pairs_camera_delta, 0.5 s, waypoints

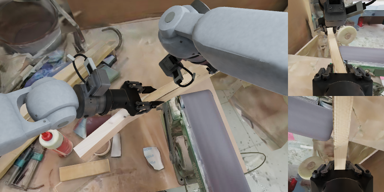R 219 -94 654, 48 9 87, -54 -76 37, 28. L 43 2 601, 78 -3 63, 36 85 -40, 38. Camera 883, 0 -43 -90

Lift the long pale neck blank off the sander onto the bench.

R: position x=-55 y=-63 z=+71 rotation rx=+0.1 ry=-3.2 rz=-5.6 grip=-28 | L: position x=-40 y=-45 z=+62 rotation rx=+0.0 ry=-2.4 rz=-5.8 grip=-38
